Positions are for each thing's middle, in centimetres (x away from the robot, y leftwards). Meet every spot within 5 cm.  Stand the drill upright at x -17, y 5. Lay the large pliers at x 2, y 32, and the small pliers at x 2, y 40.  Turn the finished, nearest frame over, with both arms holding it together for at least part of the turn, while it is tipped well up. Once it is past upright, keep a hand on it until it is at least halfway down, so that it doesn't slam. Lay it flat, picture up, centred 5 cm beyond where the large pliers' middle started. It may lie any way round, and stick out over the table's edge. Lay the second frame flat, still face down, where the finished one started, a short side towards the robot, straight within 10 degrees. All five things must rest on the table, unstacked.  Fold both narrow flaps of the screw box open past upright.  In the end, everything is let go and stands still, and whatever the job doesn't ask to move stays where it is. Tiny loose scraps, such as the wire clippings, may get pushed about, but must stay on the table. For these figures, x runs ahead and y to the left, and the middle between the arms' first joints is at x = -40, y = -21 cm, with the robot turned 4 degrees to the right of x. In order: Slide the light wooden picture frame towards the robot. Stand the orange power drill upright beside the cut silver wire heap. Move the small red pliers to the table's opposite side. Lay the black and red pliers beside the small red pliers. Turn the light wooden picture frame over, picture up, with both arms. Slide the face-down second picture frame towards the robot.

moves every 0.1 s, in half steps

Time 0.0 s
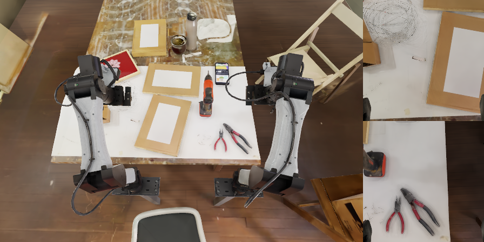C562 R572655355502587549600500497098 L435656360501589546600500497098

R488506498499500502500 L501514503496502499492
R475510494497502503500 L505526504495504496492
R440526485494504506482 L512564510486512491471
R412536479491510510482 L517592518480518485474
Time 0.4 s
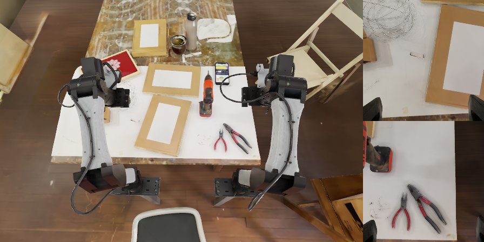C562 R564658354498589545600502500085 L435663360504591541600498495072

R388546469489516513474 L525626520473524481460
R377550465489524515482 L528646524469528478468
R371556463486530517474 L524654518471528478462
R372558466486534519482 L518654516476526478476
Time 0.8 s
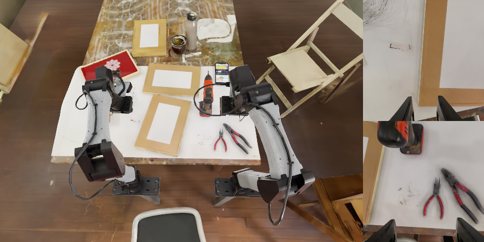C562 R540667348492593537600509500050 L438688363517596523598487485018

R374558468486536519474 L509654511481522481483
R373562470484536518482 L502654507486518483493
R374578473482536517475 L496644499491514489494
R379590477481534515483 L491634495497510491500
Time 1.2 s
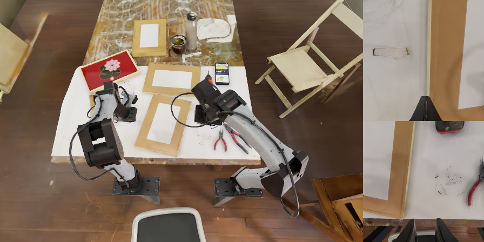C562 R516678343485594530598518491016 L437715365523596514596480479000

R404612486482530511487 L495608494498506493500
R422630494484526510494 L501588492498504493500
R459650504488520505493 L504562495499504496500
R484658510489514501500 L503548497
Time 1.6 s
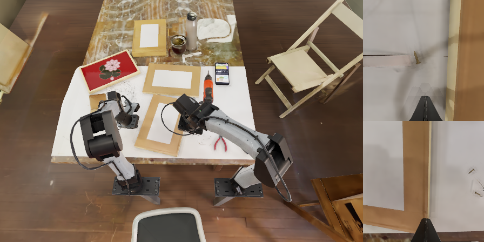C562 R502700345482594528595524480000 L437729364524596513595479478000

R505654510490508497500 L504528499
R514644509490504497500 L504514499
R517618505493504496500 L503506499
R515596498495502496500 L503506499
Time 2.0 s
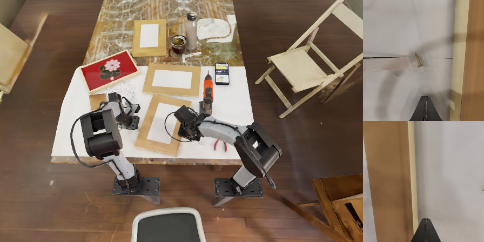C562 R502722347483595526594524476000 L437731364524596513595479478000

R510570495 L504506499
R510556495 L504508499
R510534495 L503506499
R510520495 L503506497
